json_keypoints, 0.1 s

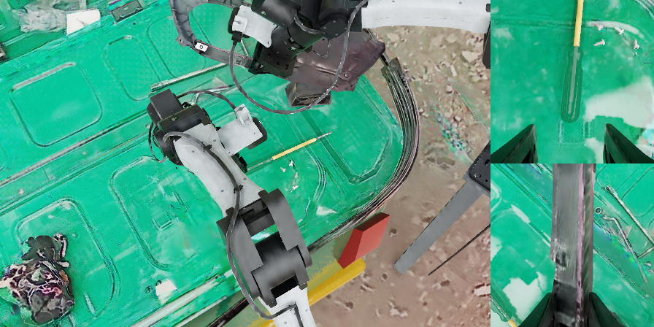R 456 -64 165, 47 24 -85, 44 -90 -1, 24. L 386 80 71, -16 -48 -86, -96 30 1, 45. Camera 68 428 1118, 26 -31 -91, -77 -64 0
{"right": {"points": [400.1, -92.7, 267.3, 446.7, -44.0, 165.6, 465.9, -83.2, 165.0]}, "left": {"points": [405.5, 138.3, 173.9, 355.3, 89.8, 71.0, 417.4, 70.5, 70.3]}}

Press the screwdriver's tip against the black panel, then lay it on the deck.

{"right": {"points": [403.6, -97.0, 266.7, 456.9, -61.9, 164.6, 465.0, -80.2, 164.5]}, "left": {"points": [409.3, 124.7, 170.1, 357.4, 76.6, 68.0, 416.7, 51.7, 69.9]}}
